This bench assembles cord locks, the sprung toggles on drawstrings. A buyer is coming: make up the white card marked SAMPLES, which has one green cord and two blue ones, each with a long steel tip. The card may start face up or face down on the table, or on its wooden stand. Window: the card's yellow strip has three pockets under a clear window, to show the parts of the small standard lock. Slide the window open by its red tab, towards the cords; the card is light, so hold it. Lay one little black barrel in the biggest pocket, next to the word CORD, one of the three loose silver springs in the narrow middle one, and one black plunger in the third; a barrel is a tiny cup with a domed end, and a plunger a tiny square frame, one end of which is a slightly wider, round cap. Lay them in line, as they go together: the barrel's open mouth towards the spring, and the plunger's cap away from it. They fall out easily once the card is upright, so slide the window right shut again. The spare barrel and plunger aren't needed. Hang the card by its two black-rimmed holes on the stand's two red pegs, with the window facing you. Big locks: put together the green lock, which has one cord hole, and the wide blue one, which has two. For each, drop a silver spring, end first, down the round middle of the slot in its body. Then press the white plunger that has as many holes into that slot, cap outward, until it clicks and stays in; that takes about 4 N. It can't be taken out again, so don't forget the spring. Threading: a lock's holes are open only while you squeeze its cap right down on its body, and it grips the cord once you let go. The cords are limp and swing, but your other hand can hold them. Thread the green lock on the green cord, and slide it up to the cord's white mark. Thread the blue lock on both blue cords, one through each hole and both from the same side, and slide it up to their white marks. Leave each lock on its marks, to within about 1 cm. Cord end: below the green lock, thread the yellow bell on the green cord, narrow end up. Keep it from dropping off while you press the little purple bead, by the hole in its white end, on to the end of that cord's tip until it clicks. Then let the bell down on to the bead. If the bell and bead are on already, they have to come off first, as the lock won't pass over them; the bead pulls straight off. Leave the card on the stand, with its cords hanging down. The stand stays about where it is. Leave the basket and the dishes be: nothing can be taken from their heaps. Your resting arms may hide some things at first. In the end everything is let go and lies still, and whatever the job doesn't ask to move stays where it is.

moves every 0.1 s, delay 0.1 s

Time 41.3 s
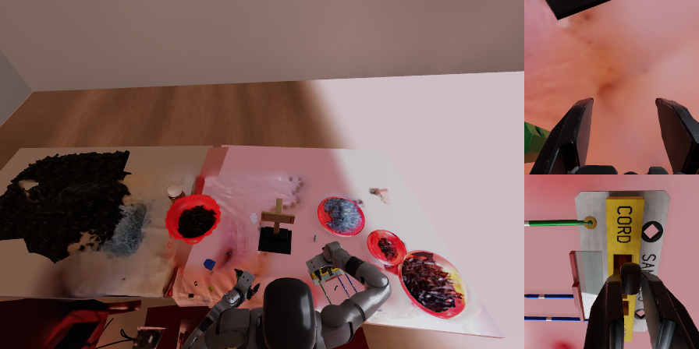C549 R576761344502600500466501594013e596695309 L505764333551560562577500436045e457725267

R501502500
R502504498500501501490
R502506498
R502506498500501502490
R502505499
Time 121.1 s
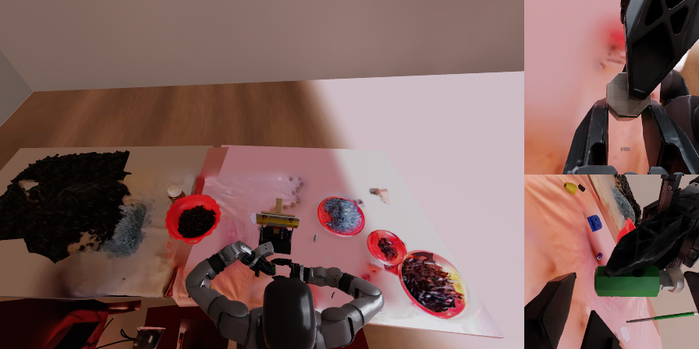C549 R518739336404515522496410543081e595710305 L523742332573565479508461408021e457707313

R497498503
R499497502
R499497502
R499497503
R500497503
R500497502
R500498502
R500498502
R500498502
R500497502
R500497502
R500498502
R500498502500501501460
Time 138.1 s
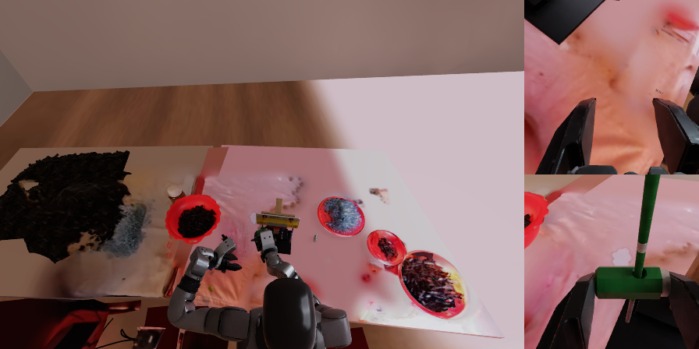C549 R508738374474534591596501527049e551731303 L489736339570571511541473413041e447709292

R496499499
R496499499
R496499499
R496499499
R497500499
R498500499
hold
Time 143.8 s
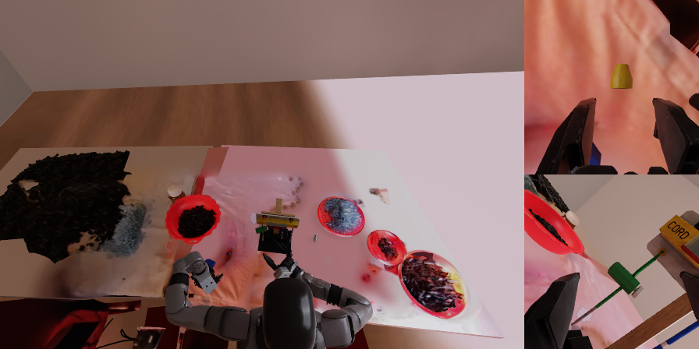C549 R515724351425482563548419534075e589720301 L455761325513598485418501442041e446704294

R503509503523493474500 L499501499e499488503
R504509505523494473500 L497501497
R503509507523495472500 L500504495
R504510508522496472500 L499502497
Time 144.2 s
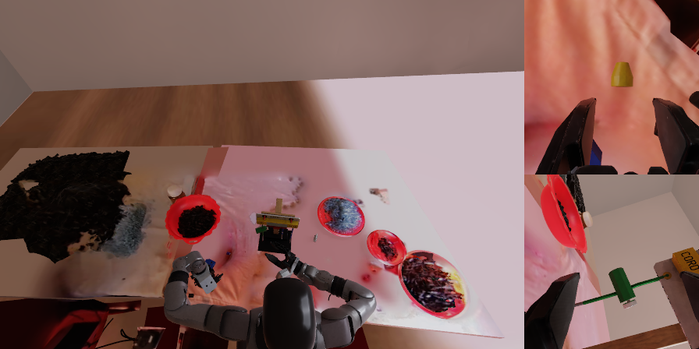C549 R515726352414491551517402512075e591714305 L455761325512598485418501443041e446702295

R504511510522498471500 L499502498
R504511512522500471500 L499501499
R503509514522501471500 L498501498
R503508514522502471500 L498501498
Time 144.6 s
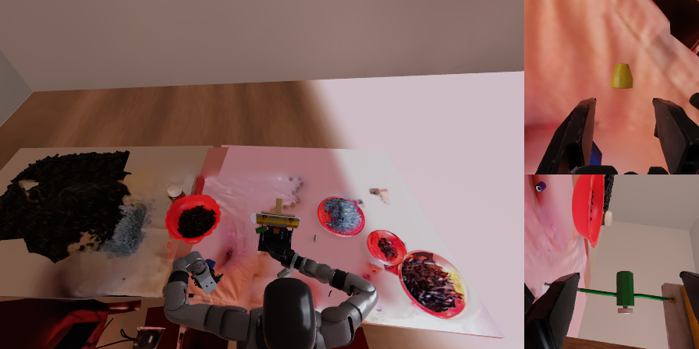C549 R514729353412510546483402488075e591710309 L455761325513598485418501443041e446702295

R504508515522503471500 L498501498
R504508516522504471500 L498501498e500494502
R503507518522505471500 L499501499e500493502
R502506517522505471500 L498502498
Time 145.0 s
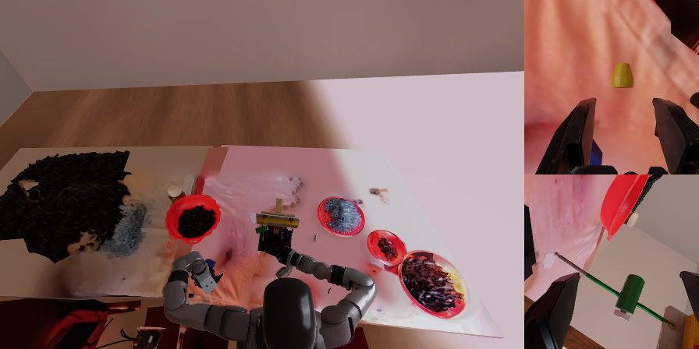C549 R513733357419529551450420467075e589706313 L455760325512598485418502443041e446701295

R502506518522506472500 L499504496
R502506519522507472500 L498502497
R501506520522508473500 L498501498
R502505521523509473500 L498501498
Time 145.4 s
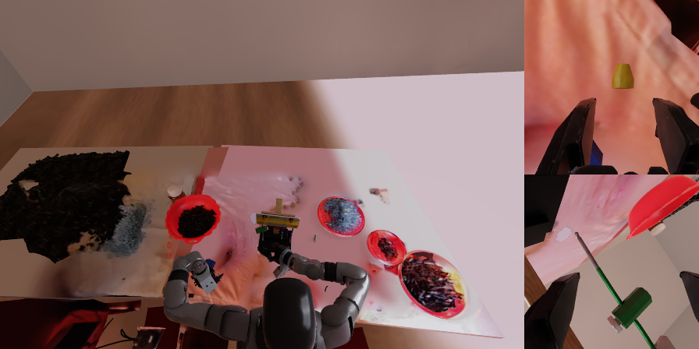C549 R511737360434542562426452453075e583705318 L455761325513598485418502443041e446700296

R505505523523510474500 L498501498
R505504523522510474500 L498501498
R505502521518509480500 L498501498
R505501517514507485500 L498501498
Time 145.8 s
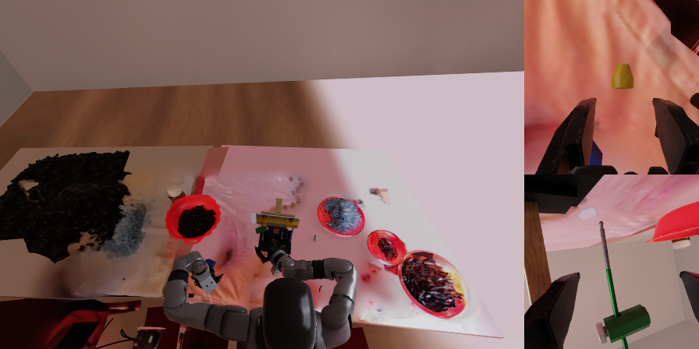C549 R509740364452544576413487452075e575705323 L455761325513598485418502443041e446700296

R507498515509505492500 L498501498
R506495511506503497500 L498501499
R505494509504503500500
R504493508503503500500
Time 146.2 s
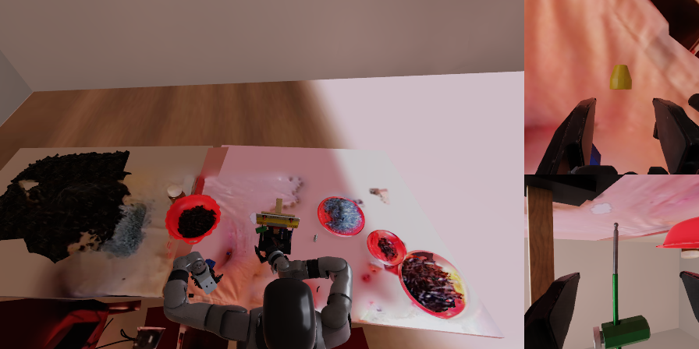C549 R510741365457543579412497453075e572705324 L455761324512598484418501443041e446700296

R504493508503503501500
R503494507502502501500
R503494507502502501500
R503494507502502501500
R503494507502502501500
R503494507502502501500
R503494507502502501500
R503493508502502501500
R503494507502502501500
R503494507502502501500
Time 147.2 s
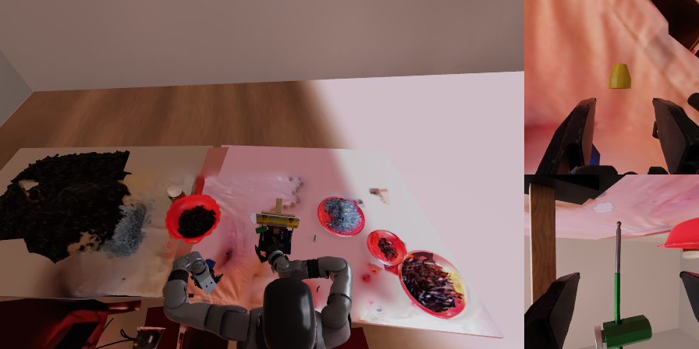C549 R510741366457542580411497454075e572705324 L455761324512598484418501443041e446700296

R503494506502503501500
R503494506502502501500
R502494506502502502500
R502494506
R502494506502502501500
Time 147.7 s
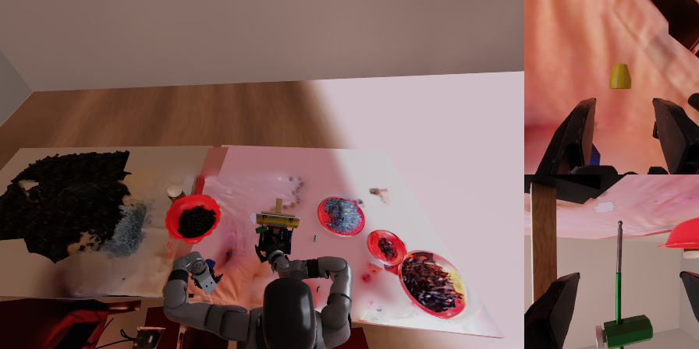C549 R510741366458542580411498454075e572705324 L455761324512598484418501443041e446701296

R502494505
R503495506502502501500
R502495505
R502495505
R502495505
R502495505
R500497511501502503460 L502507499
R498499517501502504460 L503514498
R497502521501502504460 L503519497
R497504522500502504479 L503520497
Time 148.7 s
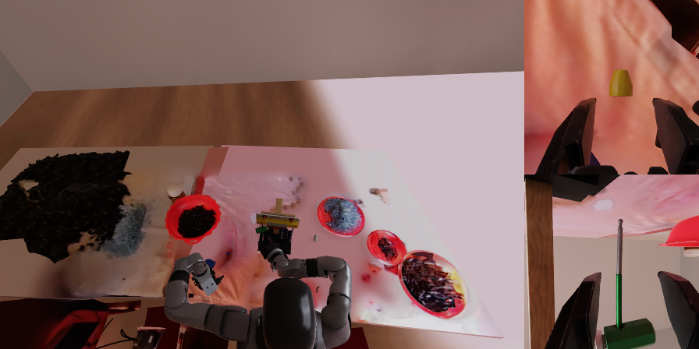C549 R509742369456541580411496454030e571706324 L456765323512598483418501443041e446702296

R499502518500503503491 L501515499
R501500514500503502500 L500510500
R503498510501503502500 L499505501
R503498507 L499502500
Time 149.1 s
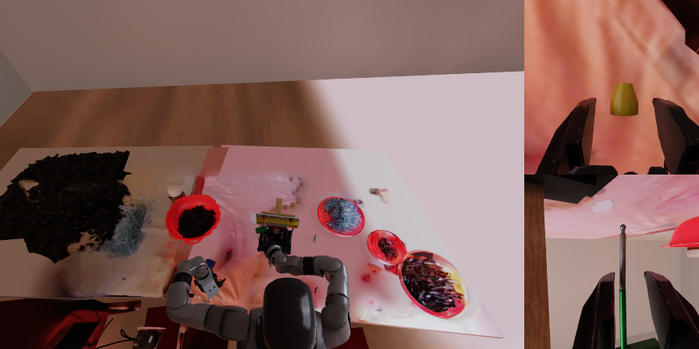C549 R508743373456541580411495454022e569707324 L457769323512598484418500443041e447705296

R503497505
R502496505
R502496505
R502496505
R503496505
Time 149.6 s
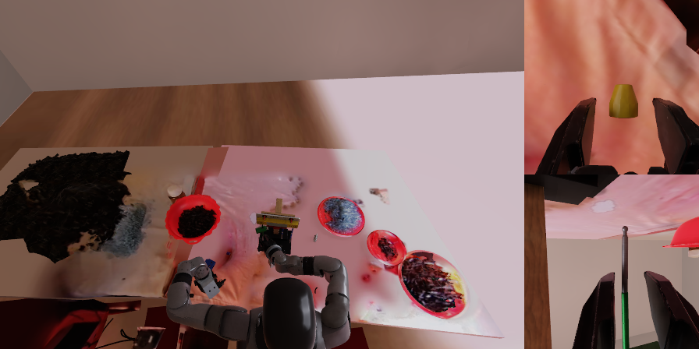C549 R508744373456541580411495454022e568707324 L457770323512598484418501443041e447705296

R502496504
R502497503
R503498503
R502497503
R502497503
R502497503
R502497503
R502497503
R502497503
R502497503
R502498503
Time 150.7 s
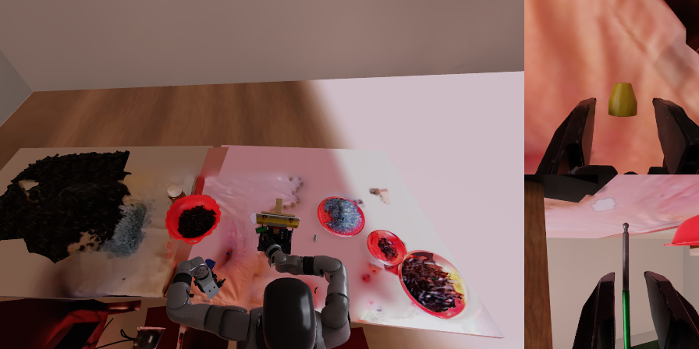C549 R508743373457540581411494455022e568707324 L457770323512598484418500442041e447705295

R502499502
R502500502
R502500501
R502500501
hold
R501500501500500500478 L500500500500499500467
R501500501500500500478 L500500500500499500467
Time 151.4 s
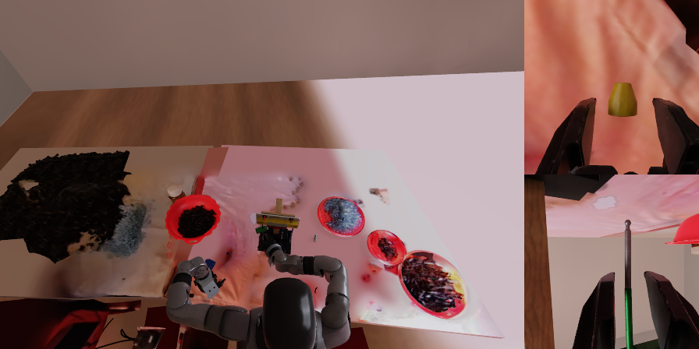C549 R508743374457540581411494456009e568707324 L456770323512598484418500442028e447705295

R501500501500500500491 L500500501500500500481
L501500501500500500490
L501500500500500500490
L502500500500500500490
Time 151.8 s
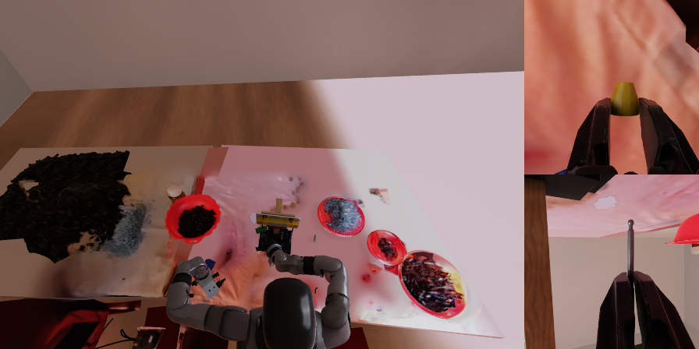C549 R508743374457540581411494455004e569707324 L456770323511598484419500442019e447705295

hold
hold
hold
hold
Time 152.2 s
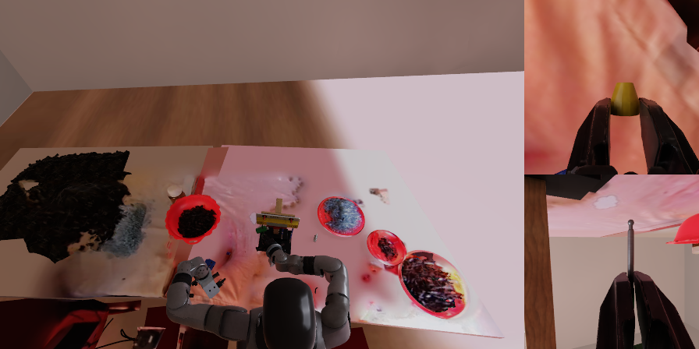C549 R509743374457540581411494456004e569707324 L456770323511598484419500441019e447705295

R500494500 L501493500
R500487500 L501486500
R498485495495501510496 L501476506506502495490
R496486492490503521496 L501469514512503491490
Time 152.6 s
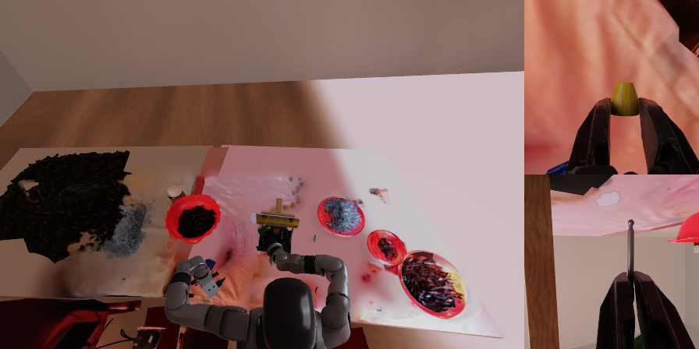C549 R509740374457540581410492456004e571707324 L455765323511598486419501442019e446702294

R496488490486503530496 L502468523521506486490
R495488490485502532496 L503471530527507483490
R495487491486501533496 L500472532530507484490
R494486491486500534496 L499470533532506485490
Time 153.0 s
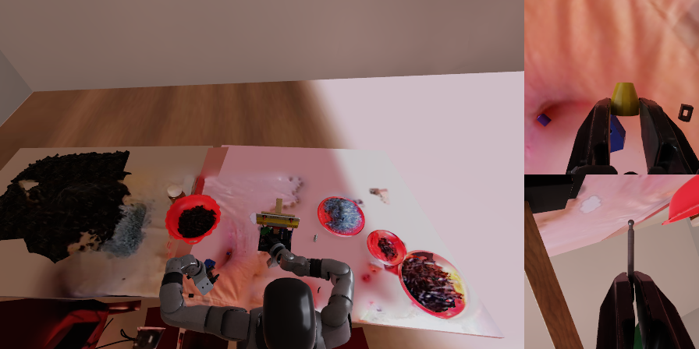C549 R510738371446537576419454465004e575710320 L456756333529595512418531452019e445699292

R494486491487499534496 L503467533533506486490
R494486492487498533496 L505465533534505487490
R493486492486497533496 L508460534535505490490e498501488
R493486492485496533497 L512458533535505492490e498501487
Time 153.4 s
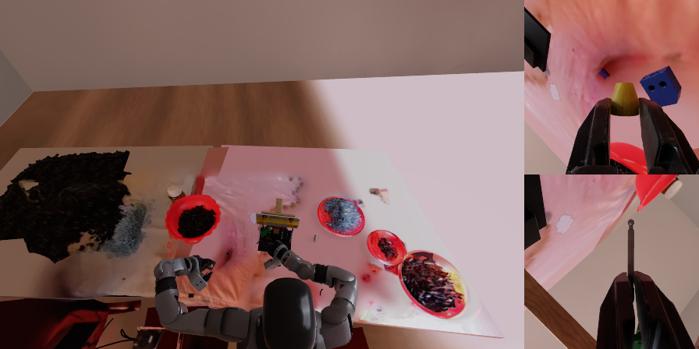C549 R509736368433525570444421475004e579715316 L459745344547577544425561474019e445701288

R493487492485495533496 L517453534536504495490
R494488493484495532496e501515487 L525450533536504495490
R494488493483495532496e498514489 L529450528533505499490
R492486493483495532496 L532450524530505503490
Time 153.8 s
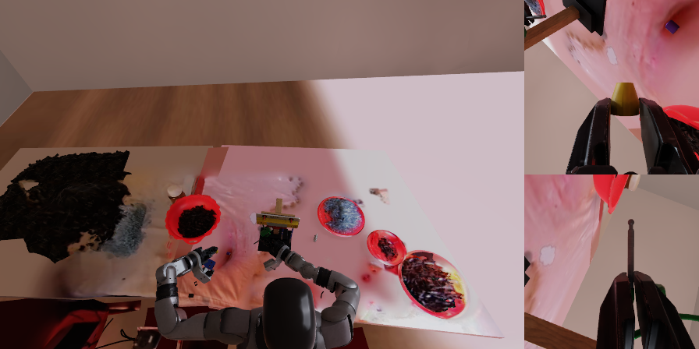C549 R507733366423510564479403491004e580719312 L466731355553552567428569504019e445703285

R491486493482495531496 L534454519526505506490
R491487493480495530496 L538454516523505506490
R491487492478494529496 L540456512520507508490
R491488493477495529497 L541460509518507509490
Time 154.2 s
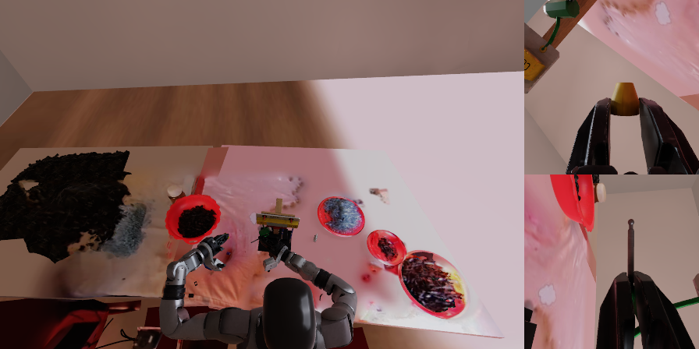C549 R505730365420496560514402512004e578723309 L478714362554535576423557528019e445705286

R490488493475496528496 L537475505512507509490
R490488494474497526496 L532486502508505507490
R489487494472497525496 L520500500503503504490
R490487495471497523497 L512506499
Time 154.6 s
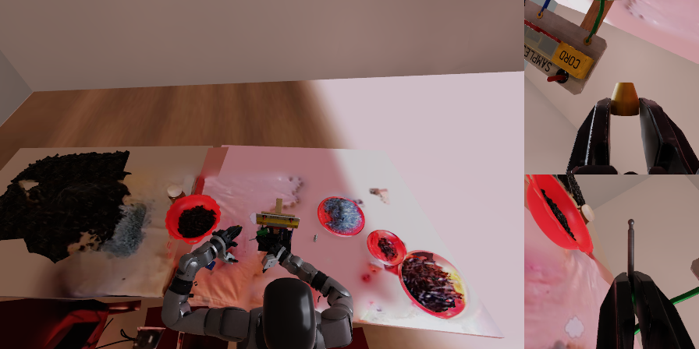C549 R503728364421490561541418540004e575726308 L490707363557531576421545540019e445704290

R488486493470498522496 L504505500
R488486494469500520496 L501502501
R487486494469501518496
R487487494470501515496
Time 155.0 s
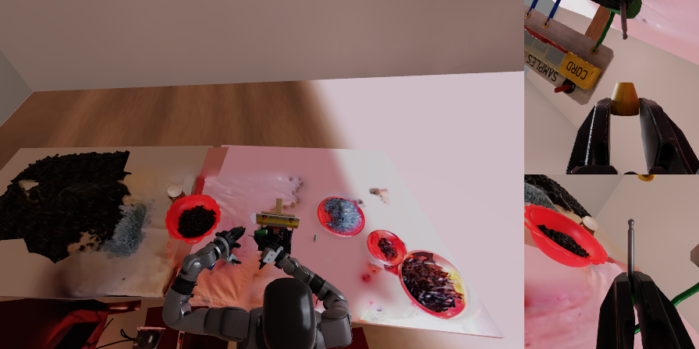C549 R500724364425494566559449563004e571729306 L491708363557531576421545541019e445704291

R488491493475500511497
R490494493481499507496
R492496493490498504496
R494496493496498503496
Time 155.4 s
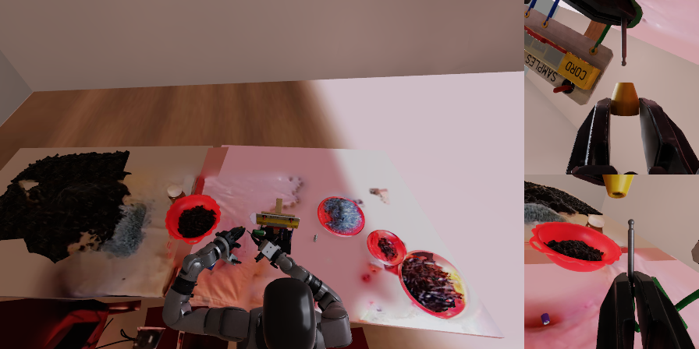C549 R498723363427504568565471571004e568730305 L491709363557531576421546541019e445704291

R494495493499497502496
R493494493500497502497
R493495493500497502497
R493495493500497502497
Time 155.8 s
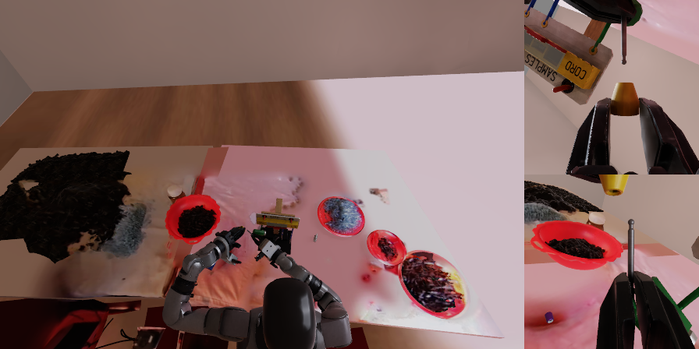C549 R499723363427504569565472571004e568730305 L491708363557531576421546541019e446705291

R493495493500497502496
R493495493500497502496
R493495492501497502496
R492494492501497502496
R494496493501497502496
R494496494
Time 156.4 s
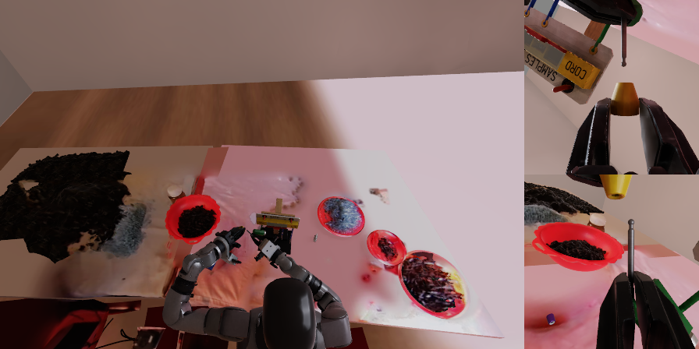C549 R498723363427504568565473571004e568730305 L491708363557531576421546541019e446705291

R495497495
R495498495
R495498495
R496498495
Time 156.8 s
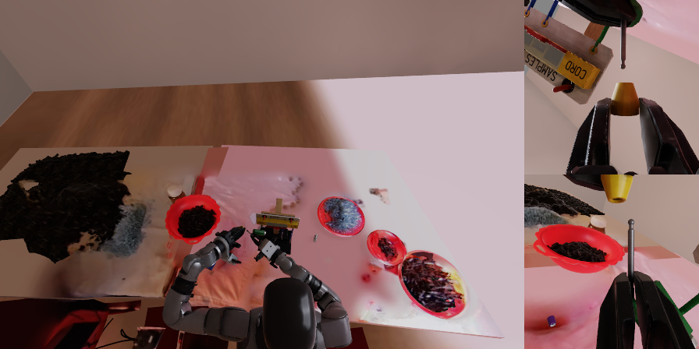C549 R498722363427503568565473571004e568730305 L491708363557531576421546541019e446705291

R496498495
R495498495
R495498495
R496498495
R496498495
R495498495
R495498495
R496498495
R496498495
R495498495
R496498495
R496498495
R496498495
R496498495
R496498495
R496498495
R497499497
R497499497
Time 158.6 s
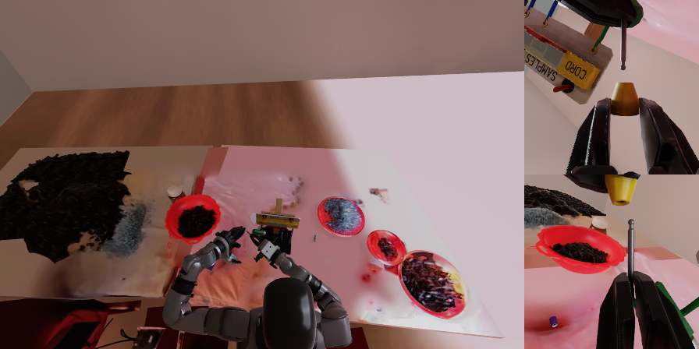C549 R497722362426502567564473572004e568730305 L491708363557531576421546541019e446705291

R498499498
R498500498
R498500498
R498499498
R498500498
R498500498
R498500498
R498500498
R498500498
R499500499
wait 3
L501501501
L502501501
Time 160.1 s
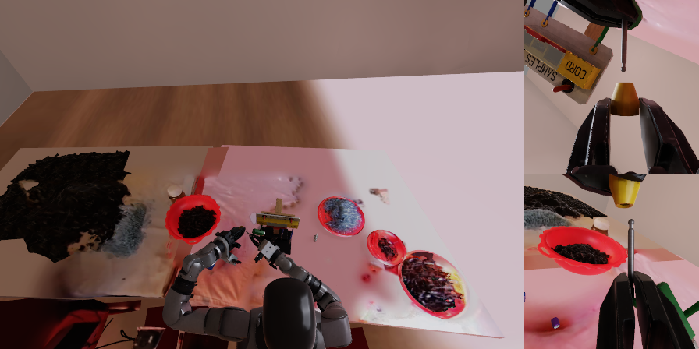C549 R497722362425502567564473572004e568730305 L491708363557531576421546541019e446705291

L502502502501499501490
L502503502
L502503502
L502502502
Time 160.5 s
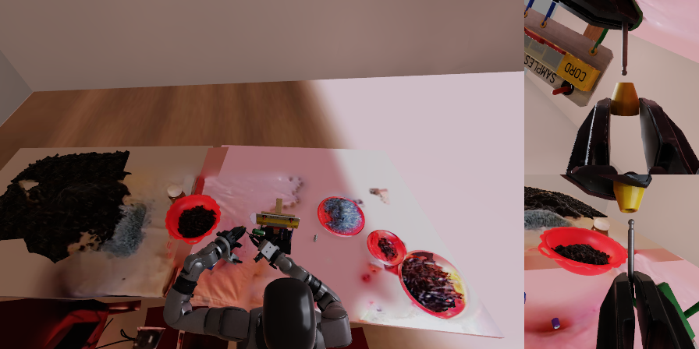C549 R497722362425502567564473572004e568730305 L492709364556530577420545541019e446705291

L501502501
hold
hold
hold
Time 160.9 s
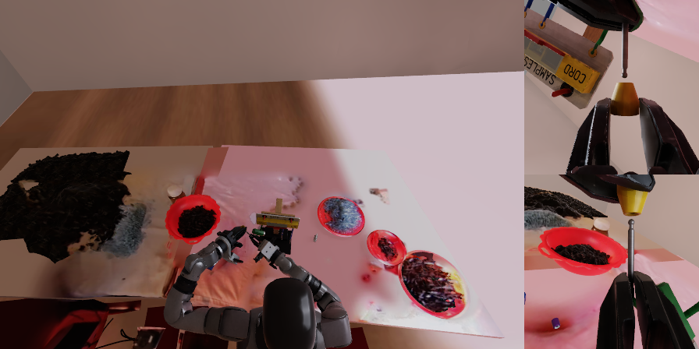C549 R497722362425502566564473572004e568730305 L492709364556530577420545541019e446706292

L501502500
L502503500
L502505500
L503505500
L504507499
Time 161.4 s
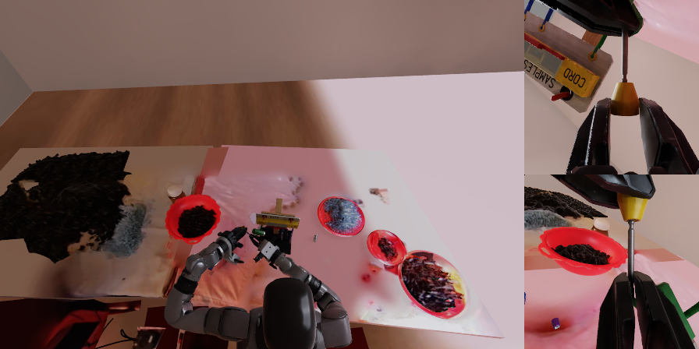C549 R497722362425502567564473572004e568730305 L493710364556530577420545541019e446707292

L504509499
L505511499
L505511500
L506512499
